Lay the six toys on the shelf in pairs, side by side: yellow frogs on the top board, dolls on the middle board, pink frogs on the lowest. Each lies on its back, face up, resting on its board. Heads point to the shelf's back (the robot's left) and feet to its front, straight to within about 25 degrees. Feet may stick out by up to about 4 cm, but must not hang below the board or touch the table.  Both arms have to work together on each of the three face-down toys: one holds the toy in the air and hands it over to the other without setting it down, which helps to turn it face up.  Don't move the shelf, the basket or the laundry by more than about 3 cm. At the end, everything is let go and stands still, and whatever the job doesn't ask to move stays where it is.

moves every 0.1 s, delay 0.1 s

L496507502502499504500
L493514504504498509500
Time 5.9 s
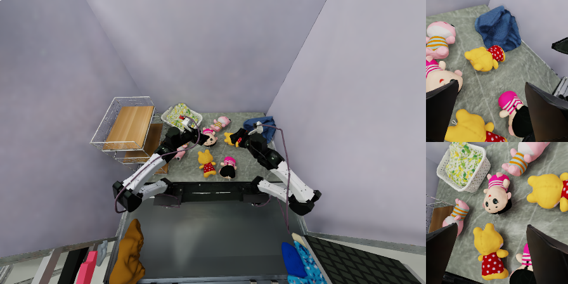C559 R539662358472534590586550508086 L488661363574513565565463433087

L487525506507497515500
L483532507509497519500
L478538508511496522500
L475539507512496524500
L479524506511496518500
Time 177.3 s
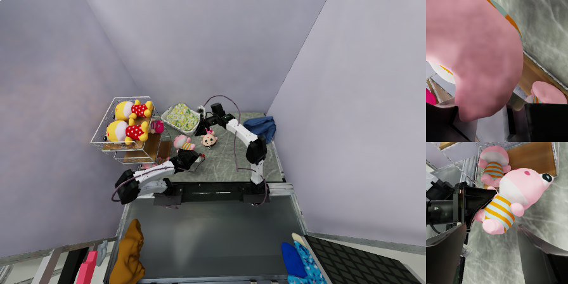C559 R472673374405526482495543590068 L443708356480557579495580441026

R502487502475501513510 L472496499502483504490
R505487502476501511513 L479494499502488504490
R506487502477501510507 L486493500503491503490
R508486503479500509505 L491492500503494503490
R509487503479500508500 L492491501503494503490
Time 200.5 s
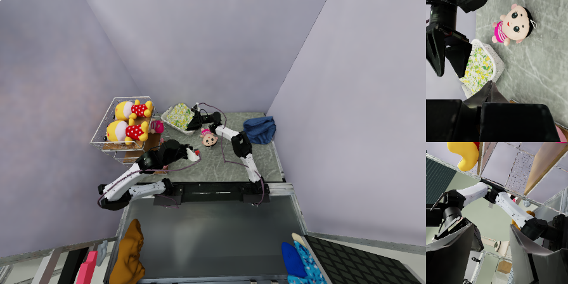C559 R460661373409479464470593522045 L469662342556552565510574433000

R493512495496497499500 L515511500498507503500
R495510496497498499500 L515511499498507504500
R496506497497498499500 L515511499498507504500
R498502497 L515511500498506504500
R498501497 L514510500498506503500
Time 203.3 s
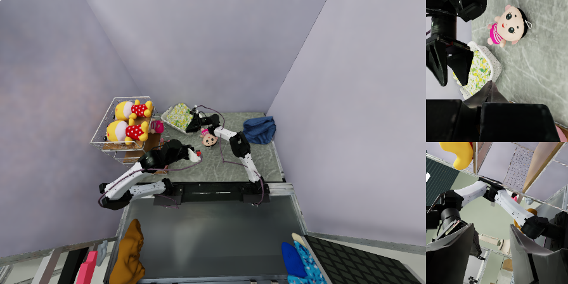C559 R458664372410479463471594518045 L471664342557555562505572431000

R524495495513507501500 L516502513497494485500
R535482492519509503500 L516503517496490480500
R546468489524511505512 L514504519495488478500
R552464489526513506512 L514504520495487477500
R547471490523511505509 L512500517495489478500
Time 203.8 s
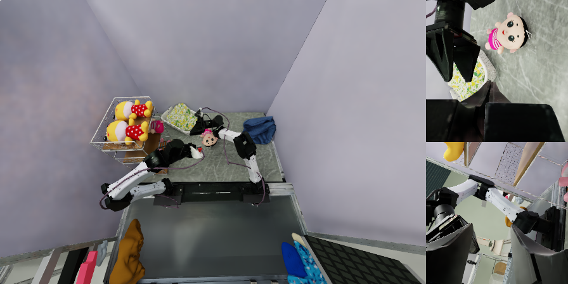C559 R466667369407484468474593528052 L474668346558549565520569430002

R544481490520511503518 L511499517496489478500
R542488490518511502518 L511500517496489478500
R540493490516511500513 L510502517496490480500
R543489488517511501514 L509503518495489479500
R544486486518512501513 L509502519495489477500
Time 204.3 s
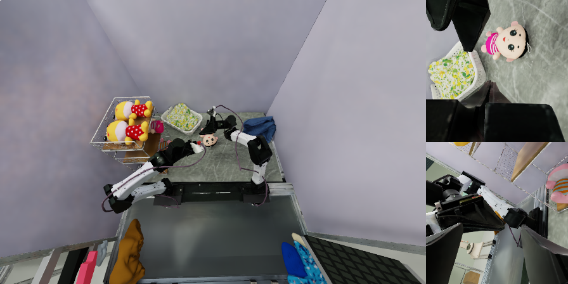C559 R483662365403486479477585548075 L475671352558541570542559431002

R539488487516510501510 L509503517496490479500
R539490487516511501500 L510506519495489478500
R539492487515511500500 L510506521495488476500
R538496487513511500500 L509507525495486473507
R536494488513511500500 L507508526495485472507
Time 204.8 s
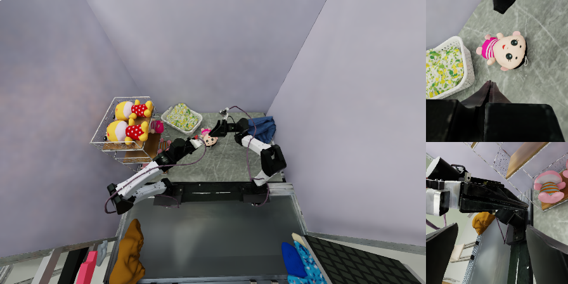C559 R498659359401488489484575564086 L477676358555534576562543435003

R529494489512509500500 L506506526495484471510
R524497491509507500500 L505504526496484470505
R515499495506505499500 L504503526496484470509
R509501498503503499500 L502504527496483470506
R505501500 L501504526496483470509
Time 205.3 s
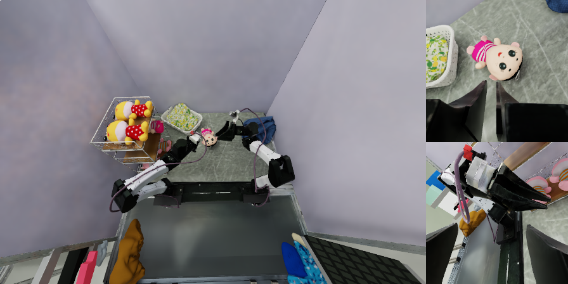C559 R507657356401487497489567574086 L478684365551526582581518444015

R504501500 L500505526497483470506
R504501500 L498505525497483470509
R504501500 L497505524497483470506
R504501500 L496505524497483469509
R504501500 L495505523497483469506
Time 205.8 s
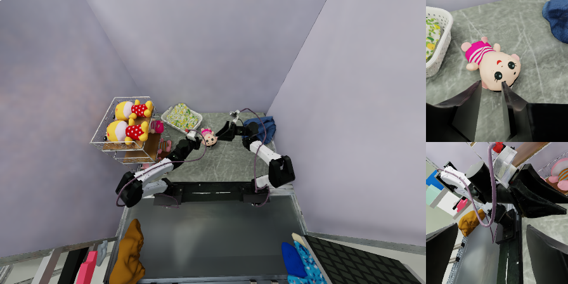C559 R507657356401488497490567574086 L478691373541520589591489460028

R504501500 L494507522497482469510
R504500499 L494507521497482470506
R503499499 L493507520498483470509
R502498498 L491508519498483470505
L490509519498482470500
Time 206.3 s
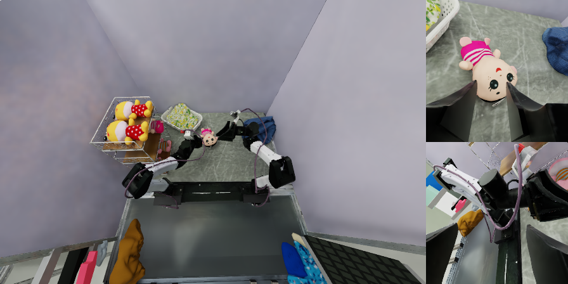C559 R508657356401488498491566574086 L477698379530516594589460479040

L490509518498483470500
L491509518498483469500
L490511518498483469500
L491513518498483469500
L491515517498484469500
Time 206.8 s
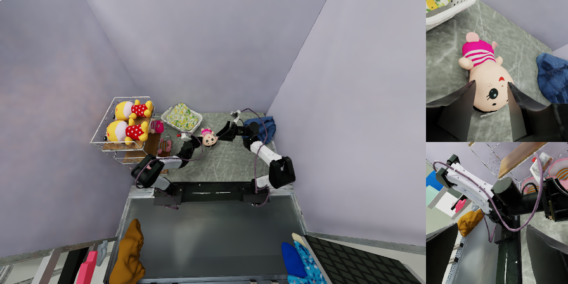C559 R508657356401488499491566574086 L475707384518516597575434497042

L492518517498484470500
L493519517499484471500
L497520517499486473500
L499518517500487475500
L501506515502490480500
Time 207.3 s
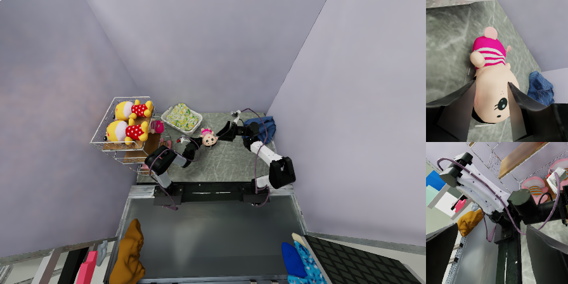C559 R508657356401488499491566575086 L474720389507521598553416514042

L503499515504491482500
L505495514504493485500
L506499513504493487500
L504501511502494490500
L504501509502495492500
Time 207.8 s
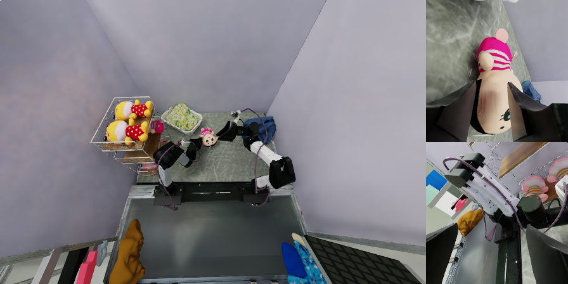C559 R508657356401488498491566575086 L474725392503521598538410519042

L505499507502497494500
L506500507502497495500
L507502506502498496500
L508503506501498496500
L507501506502498496500
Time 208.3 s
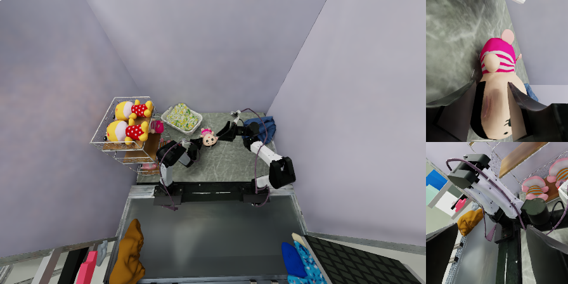C559 R508657356401488498491566575086 L475728393502522597534408520042

L505498505502498496500
L504496505502498497500
L503495504502498498500
L503495504502498498500
L503495504502498498500
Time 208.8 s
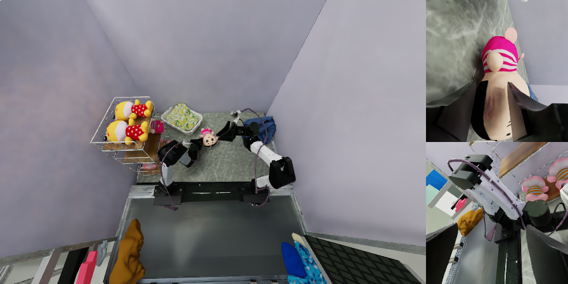C559 R508657356401488498491566575086 L476729393502523597533408521042

L503495504502498498500
L503495504502498498500
L503495504502498498500
L503496504502498498500
L502498503
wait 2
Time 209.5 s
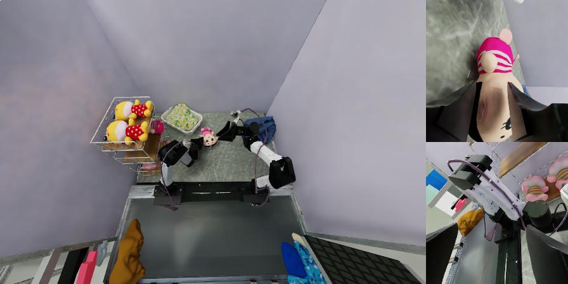C559 R508657356401488498491566575086 L477728394501521598531407519042

hold
hold
hold
hold
hold
hold
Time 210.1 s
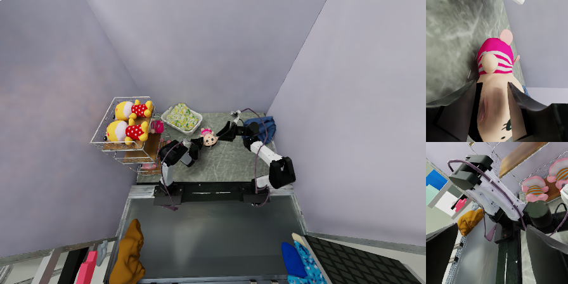C559 R508657356401488498491566575086 L476728394500521598531407519042

L500502508
L500505515
L500505515
L498506515
L496506514
L496505515
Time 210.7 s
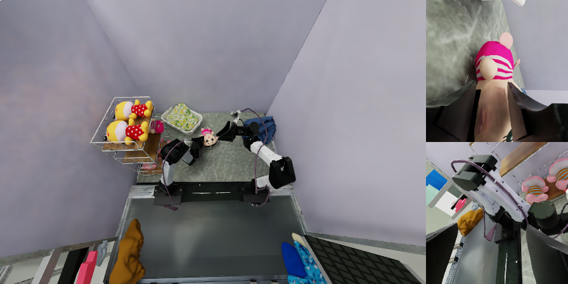C559 R508657356401488498491566575086 L477729398499520598530406519042

L497506513
L497505509
L497505508499501502500
L497505509
L497505510
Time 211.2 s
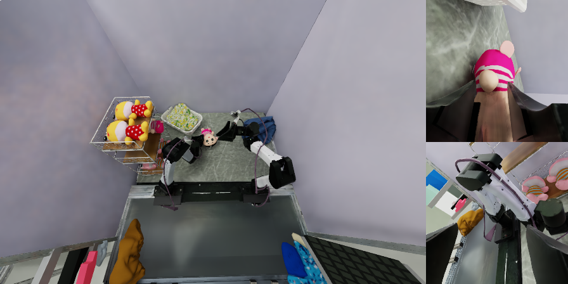C559 R508657356401488498491566575086 L477730402499519598529406519042

L496505510
L495505507498501502500
L496505504498501503500
L497506502498501503500
L497507501498501503500
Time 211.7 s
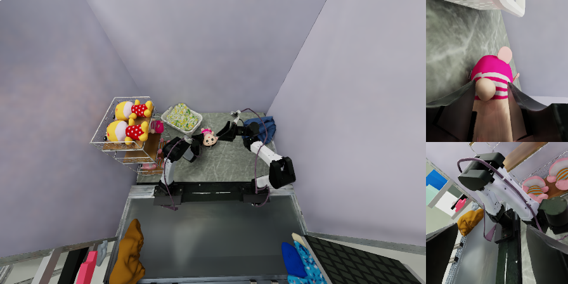C559 R508657356401488498491566575086 L477730405498518598528406518042

L497507501497502503500
L497506500498502503500
L497505501498502503500
L497505501498501503500
L497505501498501503500
L497504501498501503500
L497505501498502503500
L497505501498502503500
L497505501498502503500
L497504501498501503500
L497505501498501503500
L497505501498501503500
L497505501498502503500
L497505500498502503500
L497505500498502503500
L497505501498501503500
L497505501498501503500
L497505501498501503500
L497505500498502503500
L497505500498502503500
L497505500498502503500
L497505500498501503500
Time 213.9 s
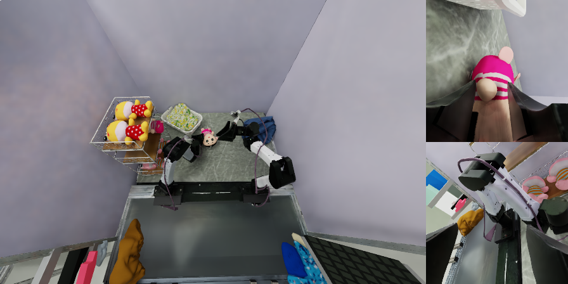C559 R508657356401488498491566575086 L477730405498519598528406518042

L497505500498501503500
L497505500498501503460
L497504500498501503460
L497505500498501503470
L497505500498501503482
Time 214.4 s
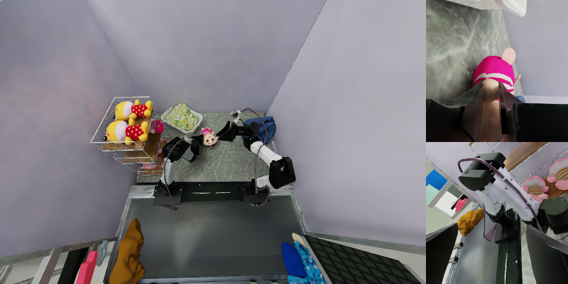C559 R508657356401488498491566575086 L477730405498519598528406518018

L497504500498501502482
L497504500498501502482
L496500498496501504490
L495496496494501505490
L499483492494505505490
L503469488494509506490
L504469488496509504490
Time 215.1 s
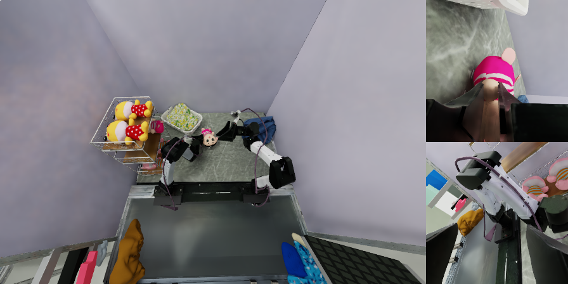C559 R508657356401488498491566575086 L477728405499522598531407521017

L503468484497512504490
L501475481496515505490
L502481474494520508490
L504477471494523508490
L507471468495527507490
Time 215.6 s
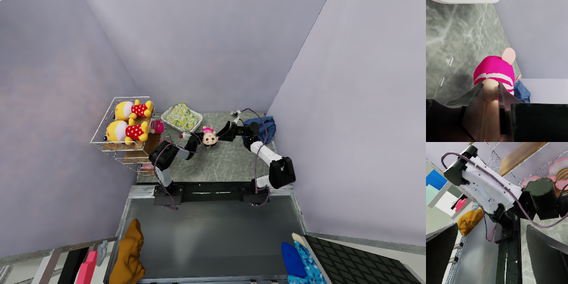C559 R508657356401488498491566575086 L479715400513524596536409518017

L509470464495530507490
L506483470495524506490
L506485468495525506490
L507486467495527507490
L506477464496530507490
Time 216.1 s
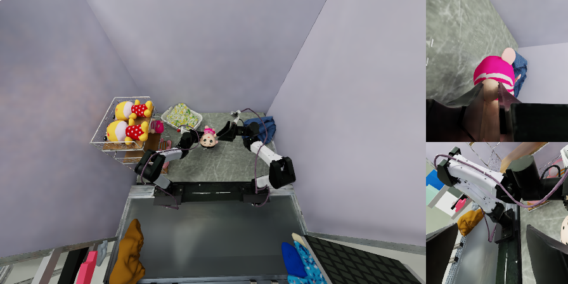C559 R508657356401488498491566575086 L481704392536528589544411510017

L506463463499531505490
L508455462501533503490
L509457460501534503490
L507463456500534503490
L506466453499534503490
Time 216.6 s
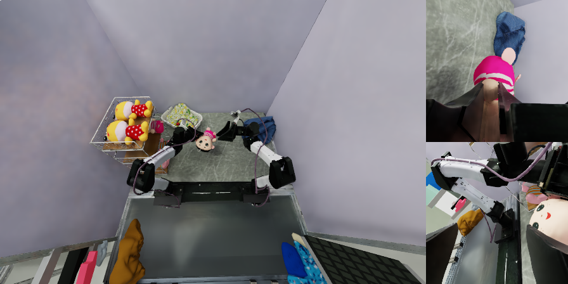C559 R508657356401488498491566575086 L482691383561531573550413496017

L505467450499534502490
L504465448500534501490
R502505492506499500500 L505466446500534499490
R505509483512497500500 L505467445500534498490
R509516471518496501500 L508470446500533497490
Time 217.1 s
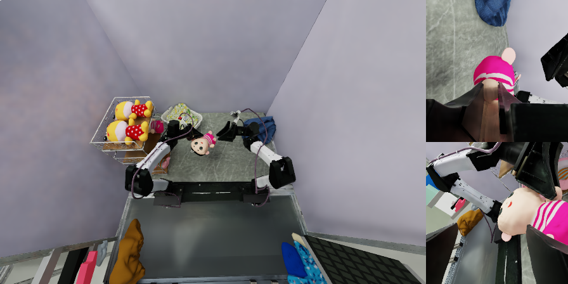C559 R508658355401489498491566575086 L484679371581533548548415479017

R512517462524495501500 L509471447500533497490
R510510468522495502500 L507479457500525497490
R508512470524496502500 L509485461499524497490
R505519472524496503500 L511491464498523497490
R504523473520496502500 L512492467498522497490
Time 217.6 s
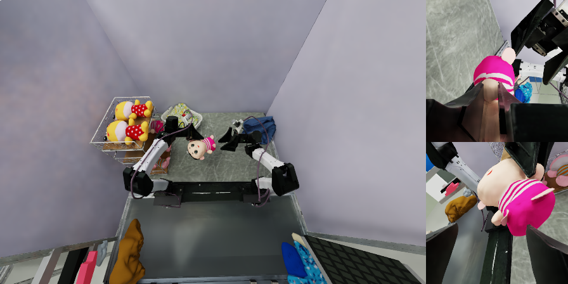C559 R512665345401489492488551585086 L486670360591531525539415465017

R498526474520496502500 L515491468499522496490
R494524478520496503500 L514492470499521496490
R492522480517496503500 L513493473498519496490
R489520486515497503500 L511495476498517496490
R488516492512499503500 L509496478498515496490
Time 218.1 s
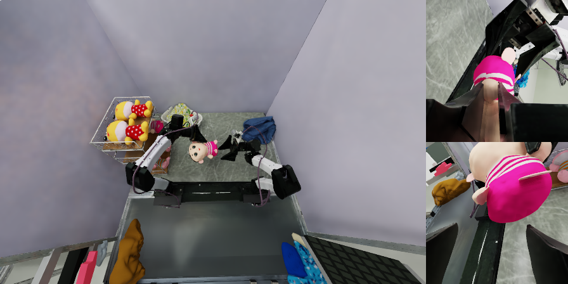C559 R512676336401490486484535592086 L492669354595531507531414459017

R487515494510499503500 L508495479498514496490
R488513496507500503500 L507494481498513496490
R492507499506501503500 L504493484498510496490
R493505499504501502500 L503494485498509497490
R493504498503501502500 L503494485498509497490
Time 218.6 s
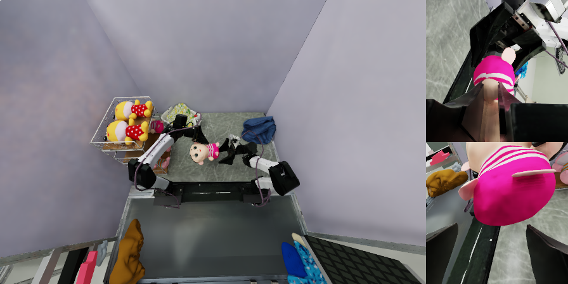C559 R509682334402490483481528594086 L495669351595530499527414456017

R492506497 L504494485498509497490
R492508496501500501500 L504495485497509497490
R492508497 L503495485497508497490
R493507498501500501500 L503494485497508496490
R495504498 L502493486498507496490
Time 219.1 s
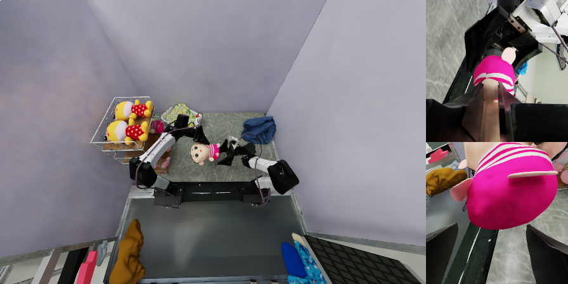C559 R507684333402490482480527594086 L497670350595531495526414455017

R496502499 L501493487498507496490
R497500499 L500493488498506496490
R497500499 L500493488498506496490
R497500498 L500493488498506496490
R497500498 L500493488498506496490
R497500498 L500493488498506496490
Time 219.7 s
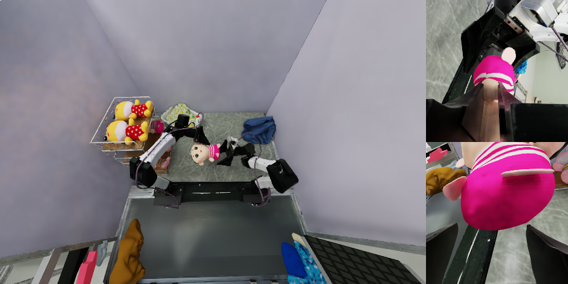C559 R507685333402490482480526594086 L497670350595530494525414455017

R497500498 L500493488498506497490
R497500499 L500493488498506497490
R497500499 L500494489498505497490
R497500498 L500495491498505497490
R497500498 L500495491497504497490
R497500499 L500495491498504498490
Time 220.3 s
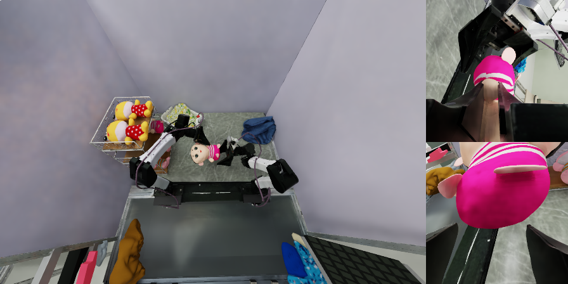C559 R507685333402490482480526594086 L497669349595530493523414454017

R497500499 L499496492498504498490
R497500499 L499496492498504498490
R497500499 L500496492498504498490
R497500499 L500495492497504498490
R498500499 L500495492497504498490
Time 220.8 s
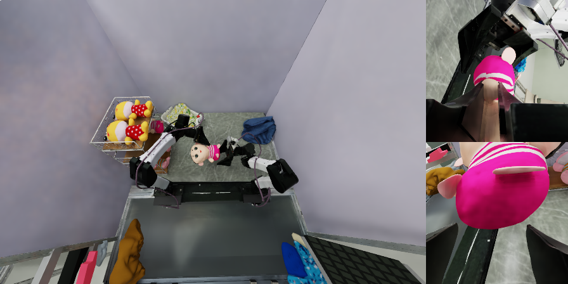C559 R506685333402490482480526594086 L497670349595530493523414454017

L500495492498504498490
L499495491498504498490
L499495491498504497490
L499495491498504497490
L499495491498504497490
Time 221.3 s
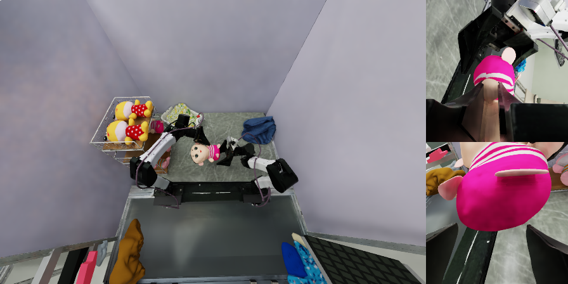C559 R506685333402489482480525595086 L497670349595530492523414454017

L499495492498503498490
L499495492498503498490
R499500501501499500500 L500498496499501499490
R498498504 L501501500500500500490
R497496504
R496492503503499500500
R495487503504499501500
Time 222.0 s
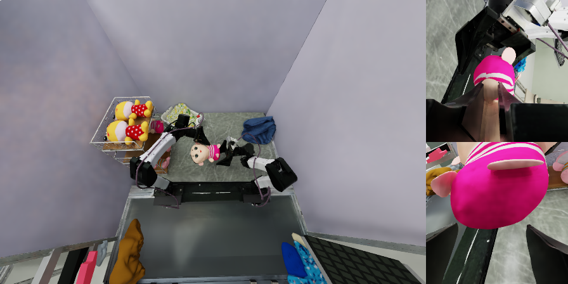C559 R506686333402490483480526594086 L497669349595529492523414454017

R494484505504499501500
R494482506504499501500
R494482507504499501500
R494482506504499501500
R494482505504499501500
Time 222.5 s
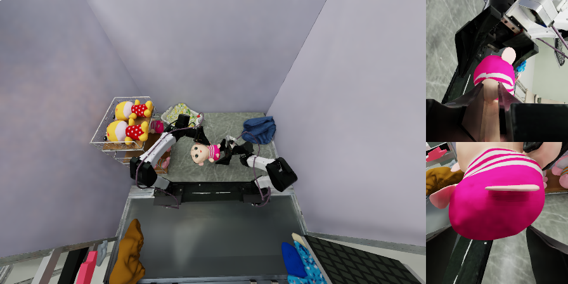C559 R504683334402490481479523595086 L497669349595529492523414454017

R496485504
R496485504
R496485504
R496484503503500501500
R496483503503500501500
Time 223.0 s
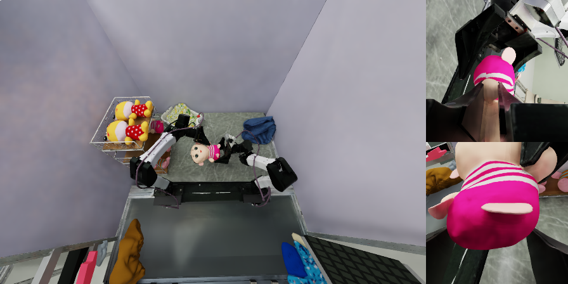C559 R502681335402490480478522595086 L497669349595529492523414454017

R498485502503500501500
R498487502
R499489502
R499489502
R499489502
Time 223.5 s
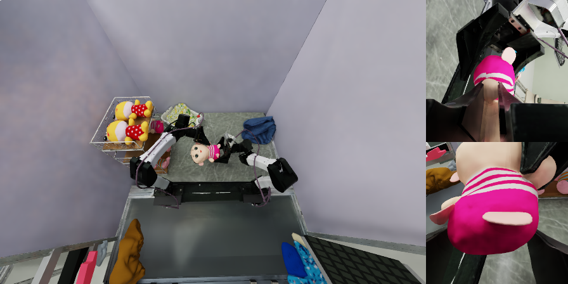C559 R502680335402490480478521595086 L497669349595529492523414454017

R499489502
R499489502
R499489502
R499489502
R499490502
R500493501
R500497500
hold
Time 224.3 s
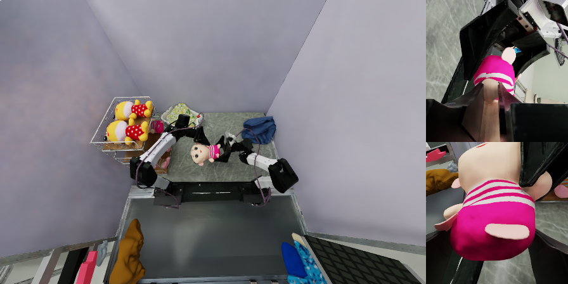C559 R501678336403489480478519596086 L497670349595529492523414454017

hold
hold
hold
R500499500500500501460
R500499500500500501460
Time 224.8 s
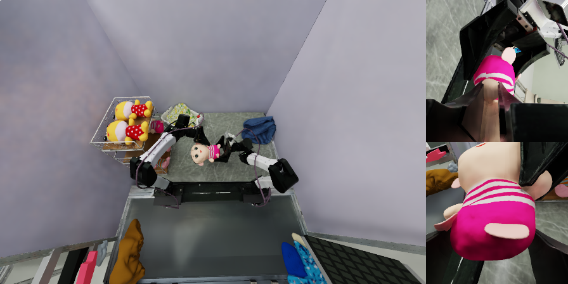C559 R502678336403490480478519596081 L497670349595529492523414454017

R500499501500500501460
R500499501500500501460
R500499501500500501460 L500500500500500500522
R500499501500500501460 L500500500500500500522
L500500500500500500520
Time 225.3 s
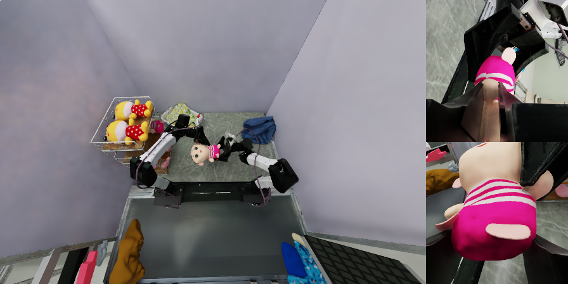C559 R502678335403490480478519596071 L497670349595529492523414454027

hold
hold
hold
hold
hold
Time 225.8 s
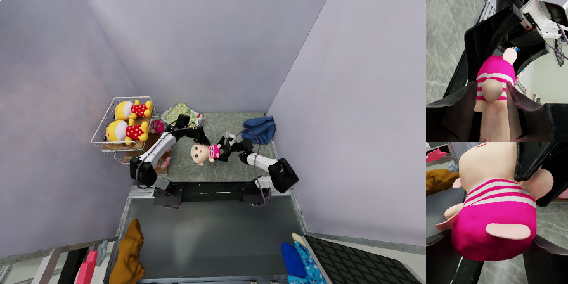C559 R501677336403489480478518596070 L497670349595529492523414455038

hold
L492499497500501500500
L485499494499502500500
L477496498499500501500
L472491502499499501500
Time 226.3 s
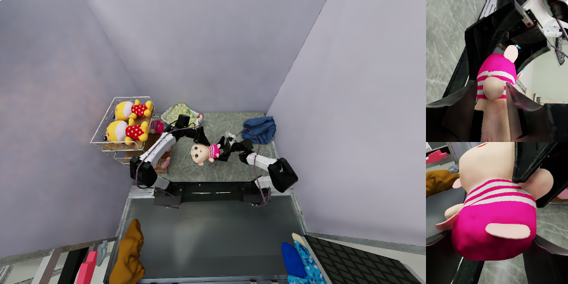C559 R501677336403489479478519596070 L496670349595530491524414455038

L476477503503496501500
L482465502507493502500
L488460495510492502500
L488457490512490503500
L485455485513487504500
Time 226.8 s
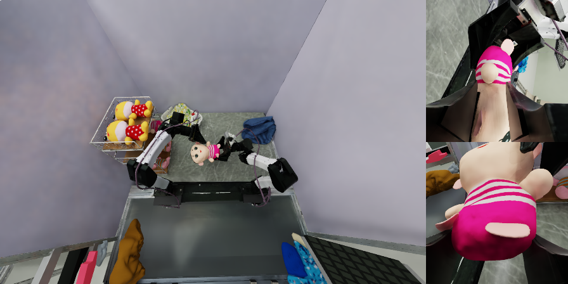C559 R501677336403489480478519596070 L490664350594533498528416454038

L484456481512486504500
L480461477511484505516
L479466473511483505516
L476472469511481505527
L473476466511481505516
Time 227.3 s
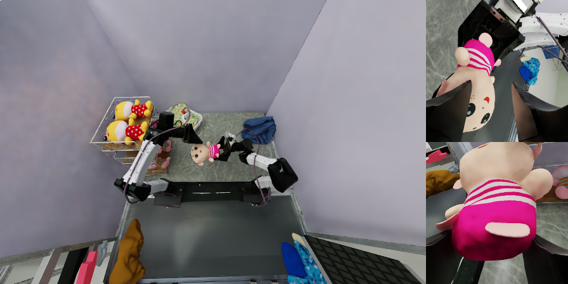C559 R501677336403489480478519596070 L485650341592535517538425446055

L478484476508484504511
R493499504497501498490 L477491478506484505518
R486498509494503497490 L476496479505483505517
R484497511494503497490 L477498481504484505513
R474493516493504497490 L473495476507484503500
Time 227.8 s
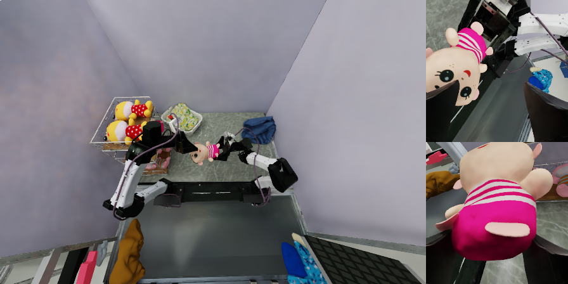C559 R500677336403490480478522595070 L477643329587534535549434443085

R467492520491505496490 L470494474508484502500
R471493518492505497490 L476498483505486502500
R468493518492505496490 L478500488504488502500
R465493517492506495490 L479501492504488502500
R461490517493505495490 L480502494503489502500
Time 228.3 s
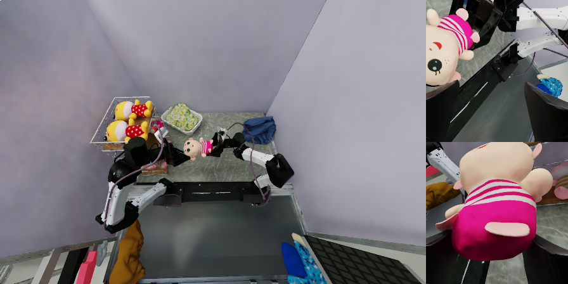C559 R489674341402492484482532593070 L469640317583529549555441441085

R458488514493506495490 L481498490504491500500
R458490513494506494490 L482497490504492499500
R459490511494506493490 L485496492504493499500
R458489508495505494490 L490497496503494500500
R458489506496505494490 L493498499502495500500
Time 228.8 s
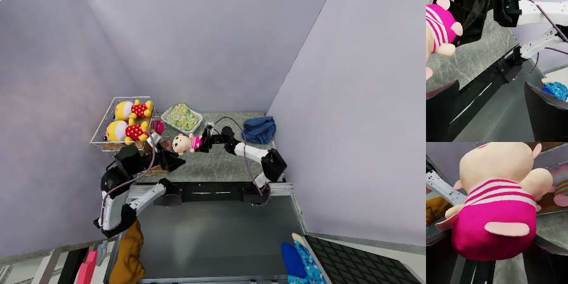C559 R473668345401496489489541591070 L464639313580526554558443442085

R462490504497504495490 L495498502501495500500
R465491504498504496490 L496498502501496500500
R471493503499503497490 L496498502501496500500
R474493503500503498490 L496498502501496500500
R479493502 L496498502501496500500
